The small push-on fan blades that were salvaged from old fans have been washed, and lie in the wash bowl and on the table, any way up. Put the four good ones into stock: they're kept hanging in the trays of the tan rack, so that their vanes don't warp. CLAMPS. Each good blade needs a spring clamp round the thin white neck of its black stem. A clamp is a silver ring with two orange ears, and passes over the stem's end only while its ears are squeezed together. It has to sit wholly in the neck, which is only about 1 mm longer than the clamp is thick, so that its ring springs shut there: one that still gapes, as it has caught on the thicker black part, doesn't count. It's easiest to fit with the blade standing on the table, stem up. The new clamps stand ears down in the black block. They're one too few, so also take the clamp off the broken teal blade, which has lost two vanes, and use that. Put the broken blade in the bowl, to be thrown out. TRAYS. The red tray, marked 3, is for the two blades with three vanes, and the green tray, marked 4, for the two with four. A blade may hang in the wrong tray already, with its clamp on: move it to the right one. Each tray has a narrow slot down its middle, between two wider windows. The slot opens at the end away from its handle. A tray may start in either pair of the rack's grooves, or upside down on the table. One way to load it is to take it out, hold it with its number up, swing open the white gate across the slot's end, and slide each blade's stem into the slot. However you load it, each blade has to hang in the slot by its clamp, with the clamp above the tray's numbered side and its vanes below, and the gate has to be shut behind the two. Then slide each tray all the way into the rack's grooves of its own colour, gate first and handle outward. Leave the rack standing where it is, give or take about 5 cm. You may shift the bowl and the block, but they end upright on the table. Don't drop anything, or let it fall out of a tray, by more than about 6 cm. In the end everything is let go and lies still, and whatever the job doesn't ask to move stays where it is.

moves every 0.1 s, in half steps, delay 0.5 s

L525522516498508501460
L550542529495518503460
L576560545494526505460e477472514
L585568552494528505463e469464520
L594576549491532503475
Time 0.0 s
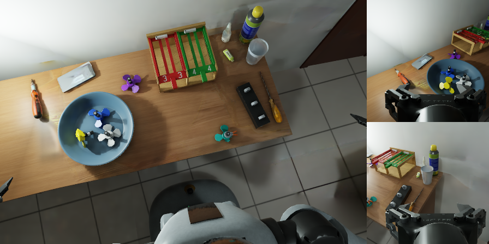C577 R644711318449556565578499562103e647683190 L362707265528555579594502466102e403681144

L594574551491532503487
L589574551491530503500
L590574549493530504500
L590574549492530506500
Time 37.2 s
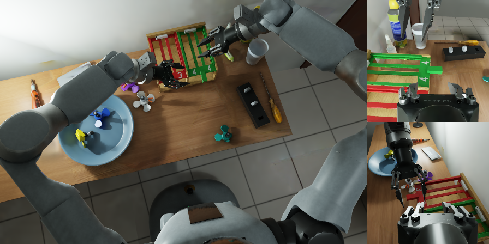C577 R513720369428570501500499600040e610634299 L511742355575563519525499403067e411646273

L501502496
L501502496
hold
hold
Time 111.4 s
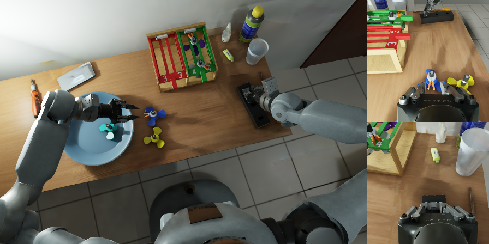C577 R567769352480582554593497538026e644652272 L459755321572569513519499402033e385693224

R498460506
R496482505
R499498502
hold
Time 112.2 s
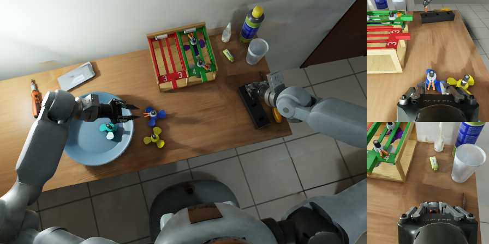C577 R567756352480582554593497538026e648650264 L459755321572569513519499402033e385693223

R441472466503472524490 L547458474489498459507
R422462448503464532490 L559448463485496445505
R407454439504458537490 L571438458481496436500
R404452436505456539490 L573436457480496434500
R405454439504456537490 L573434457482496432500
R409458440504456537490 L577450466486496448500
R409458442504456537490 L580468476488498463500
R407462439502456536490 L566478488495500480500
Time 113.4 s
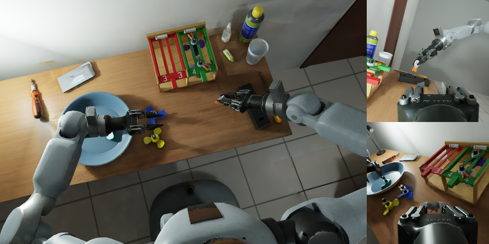C577 R529737329418551527547531583026e649653261 L488731308599500511510466407039e390706216

R439478465502472521490
R469490485501486511490
R490502497
R501504502
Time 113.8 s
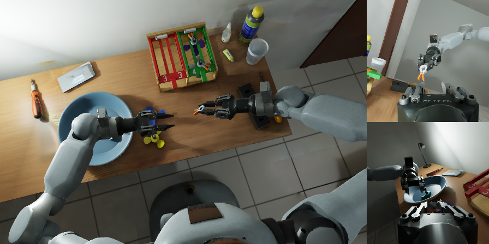C577 R509727315403525497507535593026e641653276 L494730307599497511509465407039e393709216

hold
hold
hold
hold
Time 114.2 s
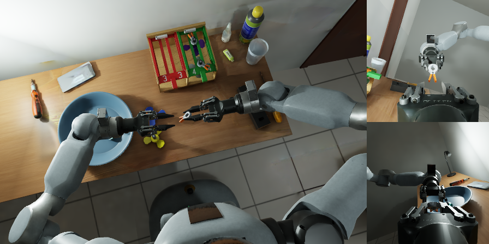C577 R501723310402516486492534594026e634656285 L494730307599498511509465407039e393709217

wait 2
L513498504506504502500
L527496506512508503500
L534492506510506501500
L530496505506504502500
L525500501
Re491488508 L520496502
Re491488508 L511500499500500500460
L506498500501500498460
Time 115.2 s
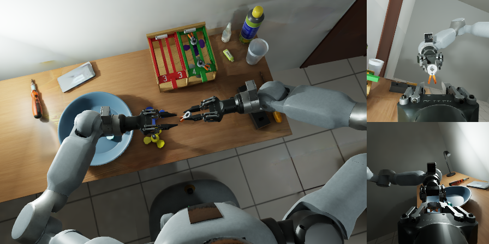C577 R501724311402516486492534594026e634656285 L498729308600499507507471405039e394711219

L502498499500500500472
R502498501500500500474 L501500498500500500484
R500498500500500500474 L501500498500500500484
R500500500500500500474 L501500498500500500484
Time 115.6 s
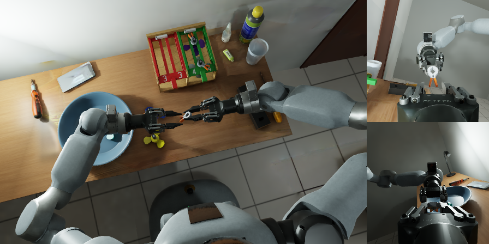C577 R501724311402516486492534594026e633655286 L502729309600500507506472404028e395712221

R500500500500500500530
R500498500500500500530
R500498500500500500525 L500500500500500500486
R500502500500500500508 L500500500500500500492
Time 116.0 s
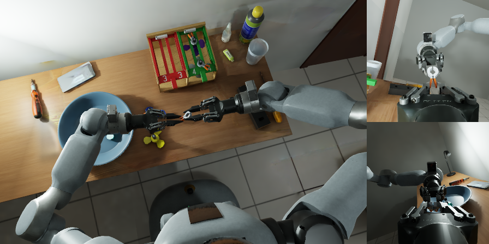C577 R501724311402516486492534594027e633655286 L502729308600500507506472404017e395712221

L500500500500500500492
L500500500500500500492
hold
hold
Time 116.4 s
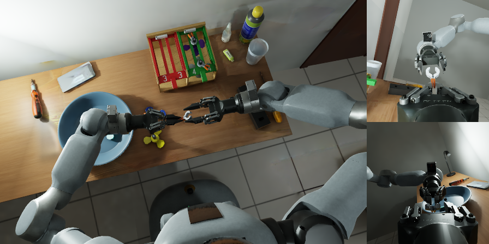C577 R501724311402516486492534594055e633654286 L502729308600500507507472404009e395712220

R530496505
R560490509
R572490519
R564488517
R536494511
R513498506
hold
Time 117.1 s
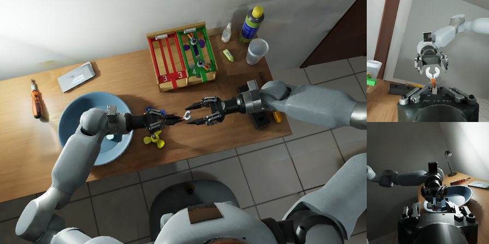C577 R507723311402516485491535593056e635654284 L502729308600500507506472404009e395712220

hold
R487532496509494497500 L471518493506504516492
R473566492519488491500 L442538485511508533492
R458600488525484486500 L413552483515510548492
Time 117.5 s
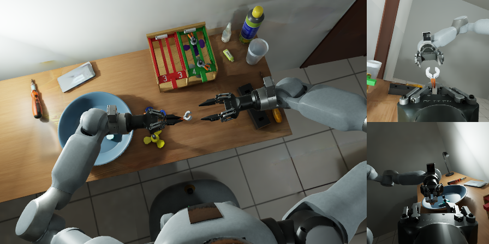C577 R514722313402516486492534594056e638654280 L502729308600500507506472404009e395711220

R453616488530484484500 L405560474517512555492
R452622486532482484500 L400558473518512558492
R452620486532480484500 L402560471518512558492
R460600488525484486500 L412560472518512551492
R467576490517490491500 L424558475516510544492
